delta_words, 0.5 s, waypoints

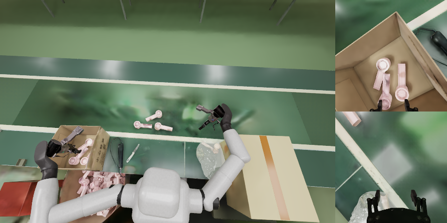R 297 1120 420, -28 96 -6, 67 24 70, 71. L -655 1018 208, -8 98 20, 84 17 -52, 52. Camera 1256, 0 90 45, 100 0 0

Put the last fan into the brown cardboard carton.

R right 0 L right 4 up 85 away 12 tipaway 6 ccw 1 tipleft 8
